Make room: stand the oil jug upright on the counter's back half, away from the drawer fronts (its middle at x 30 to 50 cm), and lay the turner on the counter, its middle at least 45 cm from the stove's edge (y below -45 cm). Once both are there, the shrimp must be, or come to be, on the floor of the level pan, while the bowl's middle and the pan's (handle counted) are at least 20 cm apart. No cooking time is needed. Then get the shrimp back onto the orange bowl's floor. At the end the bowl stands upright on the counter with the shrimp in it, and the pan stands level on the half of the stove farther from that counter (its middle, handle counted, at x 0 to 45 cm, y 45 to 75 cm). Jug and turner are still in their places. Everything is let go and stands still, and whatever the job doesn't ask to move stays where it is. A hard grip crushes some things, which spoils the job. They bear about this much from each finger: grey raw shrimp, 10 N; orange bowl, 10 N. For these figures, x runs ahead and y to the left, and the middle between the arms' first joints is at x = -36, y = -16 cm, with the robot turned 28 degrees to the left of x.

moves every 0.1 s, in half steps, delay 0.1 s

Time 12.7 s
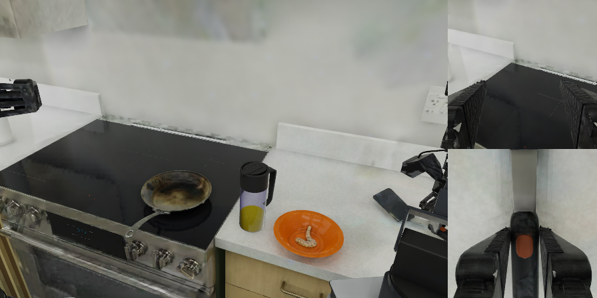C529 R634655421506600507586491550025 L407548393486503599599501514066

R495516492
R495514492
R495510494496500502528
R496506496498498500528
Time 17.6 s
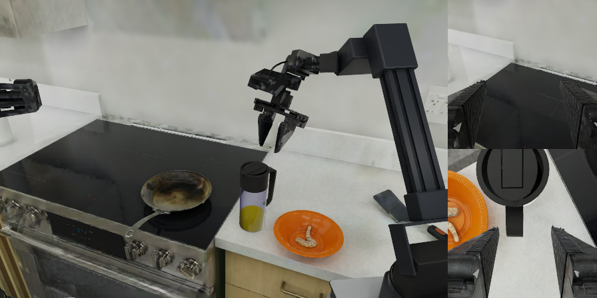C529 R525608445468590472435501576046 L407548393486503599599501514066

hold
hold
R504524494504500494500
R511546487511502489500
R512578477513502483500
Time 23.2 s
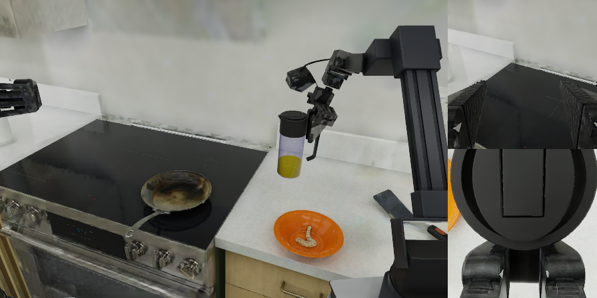C529 R557611464471596501504500600018 L407548393486503599599501514066

R615524546498562502490
R613530546498560502490
R609536545498558500490
R578566533498540500490
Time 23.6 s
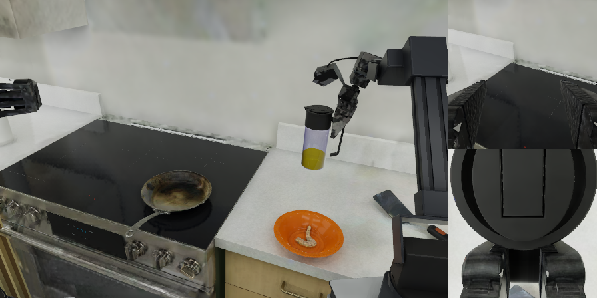C529 R576612472473596511541501591018 L407548393486503599599501514066

R550590520500524500490
R521604508500510500490
R506604502
R498592496
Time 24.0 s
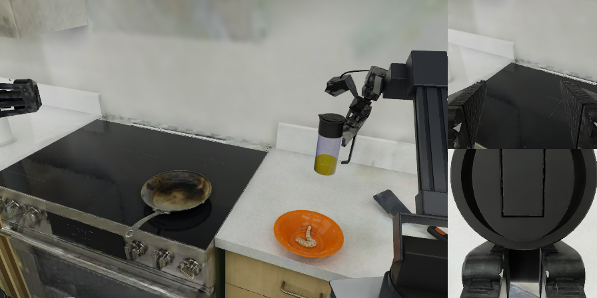C529 R585622476476596517554499584018 L407548393486503599599501514066

R499580494
R499556492
R497540492
R497532492
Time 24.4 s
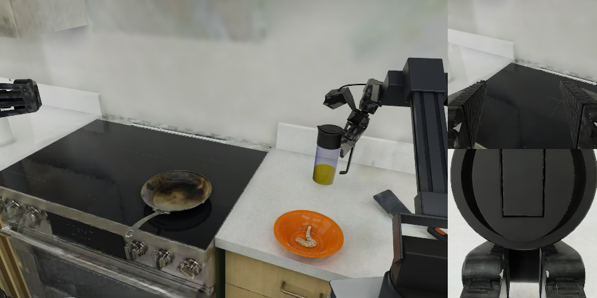C529 R585630476476596517555499584018 L407548393486503599599501514066

R499528492
R497528492
R497530492
R499522494
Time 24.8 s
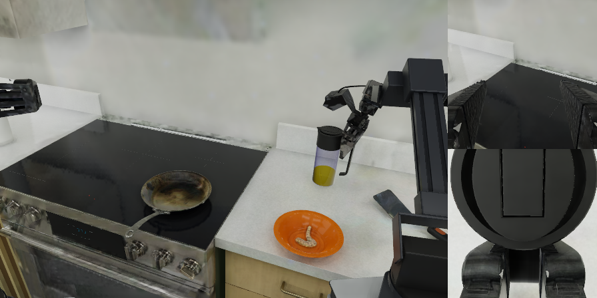C529 R585631475476596517555499584018 L407548393486503599599501514066

R498512496
R498506498
hold
hold
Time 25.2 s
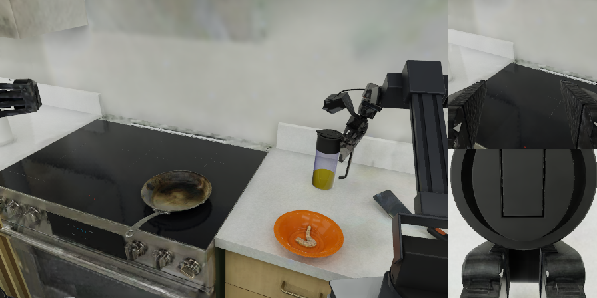C529 R585633475475596516554500584018 L407548393486503599599501514066

hold
R500502500498500500524
R500504500498500500524
R500502500500500500519
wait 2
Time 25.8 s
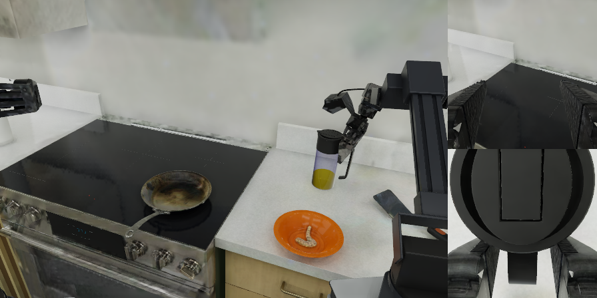C529 R585633475475596516554500584041 L407548393486503599599501514066

R502502498
R500502496
R500506496
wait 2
R502504496
hold
R517498485
R538494473
R558480453500504498500
R575460438502508496500
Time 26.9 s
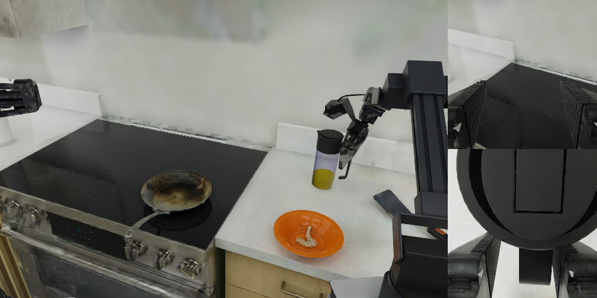C529 R586637471474596512553503585041 L407548393486503599599501514066

R530464428501516492500
R473480419497524492500
R427492420495524490500
R406496420495522488500
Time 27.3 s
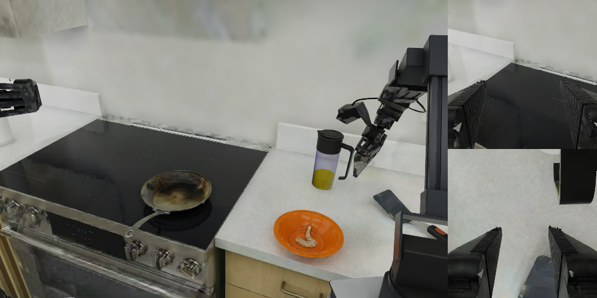C529 R590635456480597512563504578041 L407548393486503599599501514066

R407498418495522488506
R411502416495522490506
R417502417495524490505
R417504417493524489500
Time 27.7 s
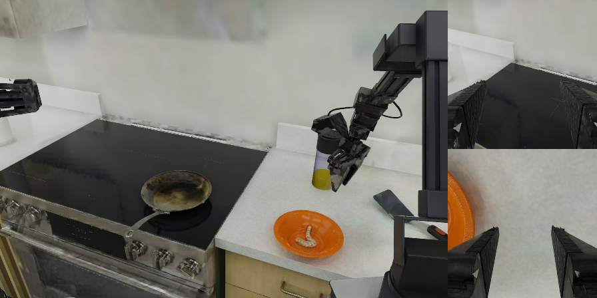C529 R573636441488599509574504567047 L407548393486503599599501514066

R415506417493522487500
R415510415493520487500
R420508421493518489500
R426506428495518492500
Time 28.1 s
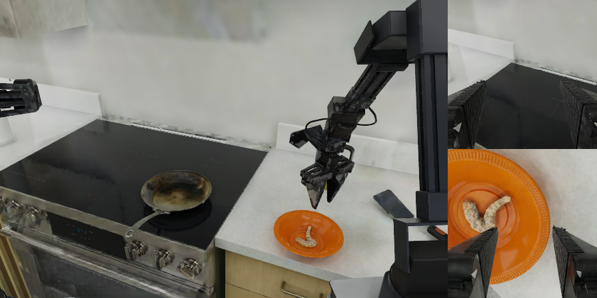C529 R557639425496600504584502553048 L407548393486503599599501514066

R447504443495512494500
R463504461499506494500
R483500483
R495498494
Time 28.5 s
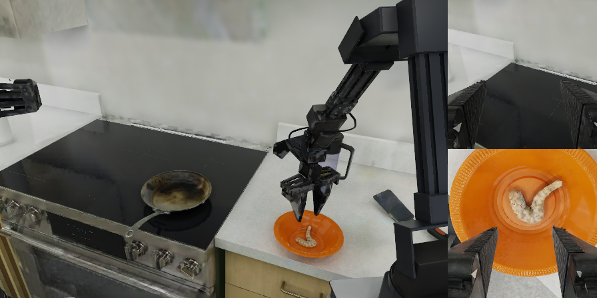C529 R548640416500600500588500547048 L407548393486503599599501514066

hold
hold
hold
R502516502500502500500
R504538500500504500500
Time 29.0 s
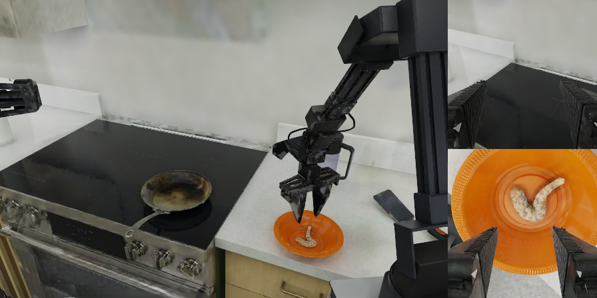C529 R548640415501600501589499546048 L407548393486503599599501514066

R508564499500508500500
R510582495498508500500
R508580495498506500500
R508568499
